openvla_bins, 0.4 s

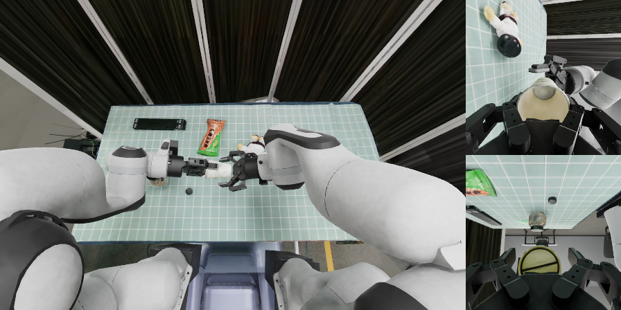R -45 65 716, -91 15 39, -1 93 -37, 85. L -71 52 691, 97 10 24, 26 -37 -89, 63. Camera 876, 0 -38 -93

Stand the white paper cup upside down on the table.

128 128 128 128 128 128 255 128 128 128 128 128 128 189
